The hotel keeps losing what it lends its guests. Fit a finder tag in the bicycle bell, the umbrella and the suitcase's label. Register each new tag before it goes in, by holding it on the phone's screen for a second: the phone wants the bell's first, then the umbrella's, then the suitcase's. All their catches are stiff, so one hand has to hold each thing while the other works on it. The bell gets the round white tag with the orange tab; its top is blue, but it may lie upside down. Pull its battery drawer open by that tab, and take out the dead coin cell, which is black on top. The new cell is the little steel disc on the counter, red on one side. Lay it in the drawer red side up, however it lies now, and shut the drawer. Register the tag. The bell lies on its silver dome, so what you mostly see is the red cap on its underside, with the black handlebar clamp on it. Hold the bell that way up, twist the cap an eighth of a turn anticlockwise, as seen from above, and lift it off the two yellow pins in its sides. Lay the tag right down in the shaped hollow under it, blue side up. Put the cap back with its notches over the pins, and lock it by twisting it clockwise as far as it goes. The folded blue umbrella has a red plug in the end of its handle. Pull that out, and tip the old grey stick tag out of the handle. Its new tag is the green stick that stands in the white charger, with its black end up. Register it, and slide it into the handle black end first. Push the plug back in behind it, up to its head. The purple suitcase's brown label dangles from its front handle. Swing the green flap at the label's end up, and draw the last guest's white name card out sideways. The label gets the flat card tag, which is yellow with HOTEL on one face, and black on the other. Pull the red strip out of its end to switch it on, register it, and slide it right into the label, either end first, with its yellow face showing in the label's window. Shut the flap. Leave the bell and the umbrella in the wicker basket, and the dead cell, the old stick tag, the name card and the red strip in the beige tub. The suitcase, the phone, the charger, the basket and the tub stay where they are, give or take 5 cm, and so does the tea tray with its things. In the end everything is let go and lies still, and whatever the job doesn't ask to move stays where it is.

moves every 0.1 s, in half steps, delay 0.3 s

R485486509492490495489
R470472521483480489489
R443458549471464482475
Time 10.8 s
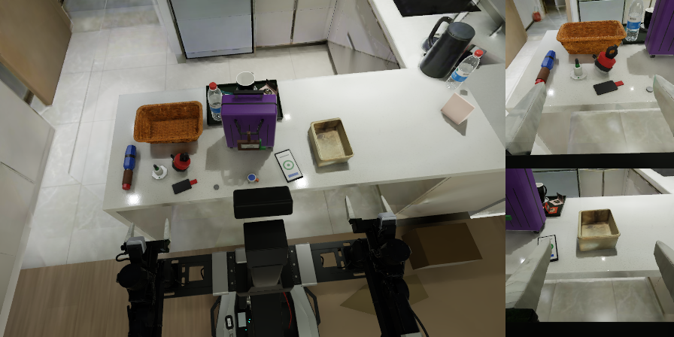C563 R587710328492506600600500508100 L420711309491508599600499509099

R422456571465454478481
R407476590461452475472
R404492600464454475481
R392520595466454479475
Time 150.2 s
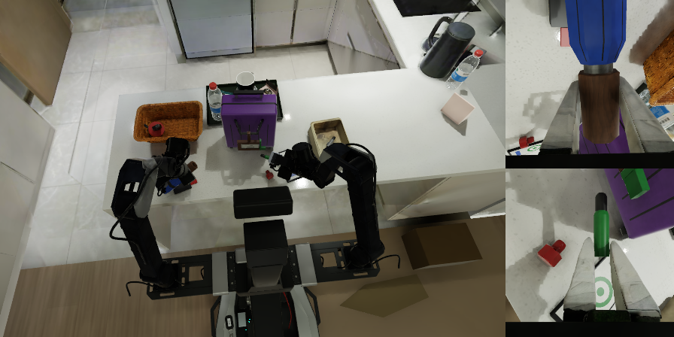C563 R516747383441557557530450581014 L434743368495591541442464573034

R405460492561452486490
R408464499561454486490
R408464503561456486490
R408464508562458487490
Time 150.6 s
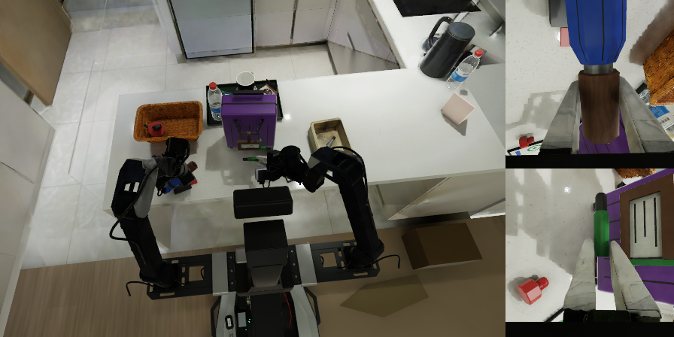C563 R499740380427542554495418558014 L434743368495591541442464573034

R406462509566460490490
R410464507567462491490
R413464502568466493490
R421464497566470497490
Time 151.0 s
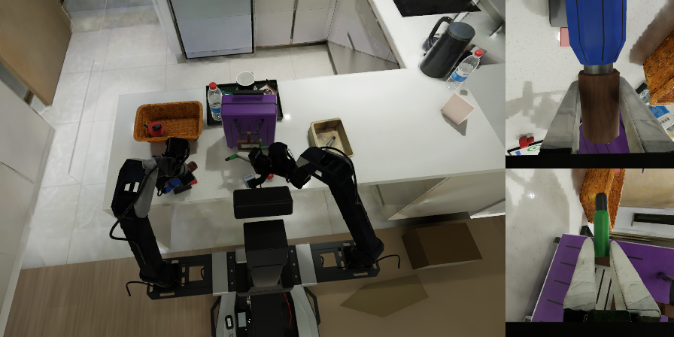C563 R482733381416529545474404511014 L434743368495591541442464573034

R426466493563474497490
R445478494546482498490
R460486491528488501490
R473500490512494500490
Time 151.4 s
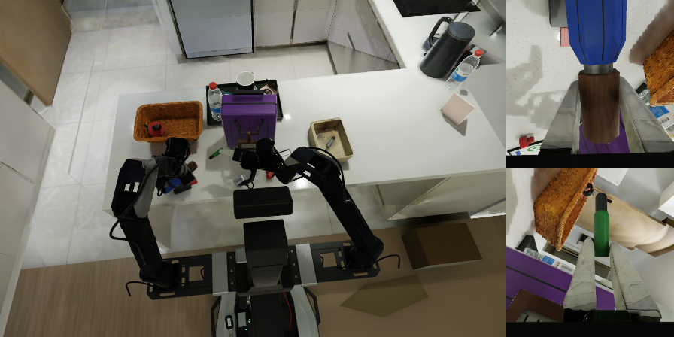C563 R467726381408515535471413460014 L434743368495591541442464573034

R479508492
R487506494
R494504498
hold
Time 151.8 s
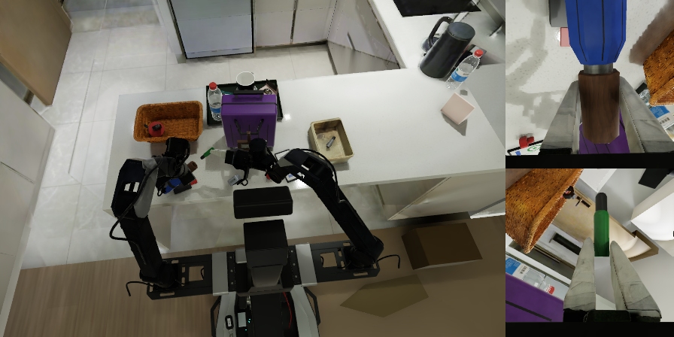C563 R459724380405510530474422444014 L434743368495591541442464573034

hold
hold
hold
hold
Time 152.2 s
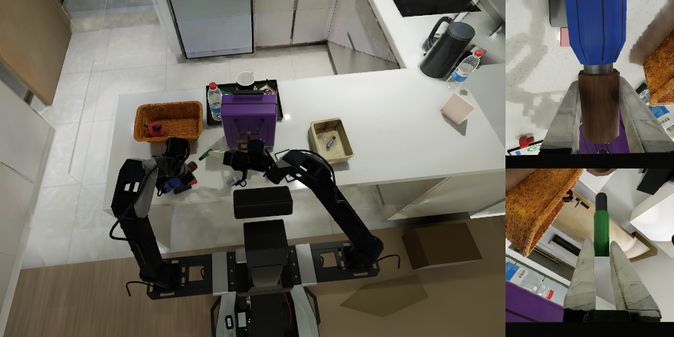C563 R458725379405509530474422443015 L434743368495591541442464573034

hold
R493504496503502499490
R488506490
R485508486503500499490
R489506491
R492504495503500502490
R490502494
R488506490
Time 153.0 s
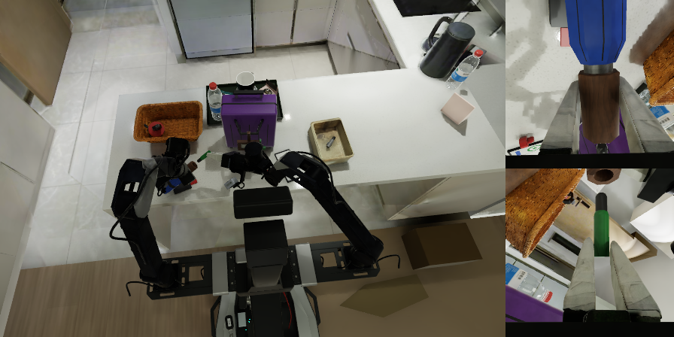C563 R456726378405510531473423442015 L434743368495591541442464573034

R488504490
R493502496
hold
hold
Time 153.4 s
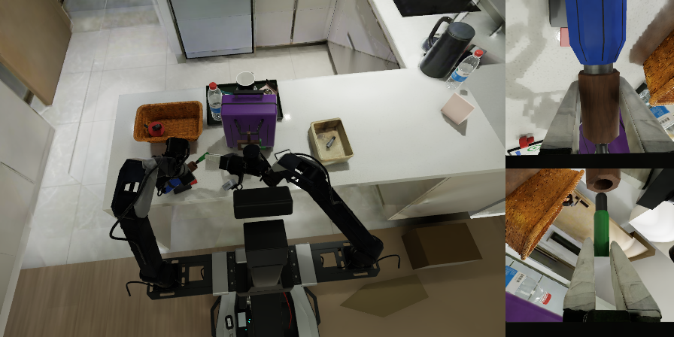C563 R455727377405509531473423441015 L434743368495591541442464573034

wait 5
R495502497
R490506496
R485510493
R485512490
R481514488
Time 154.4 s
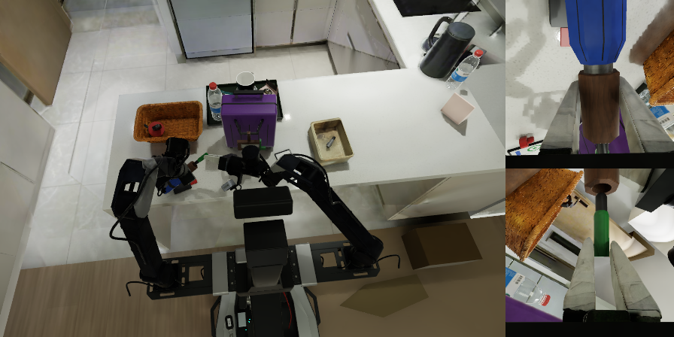C563 R454727376405508532474424441015 L434743368495591541442464573034

R479516489
R484512492
R486512491
R485510493
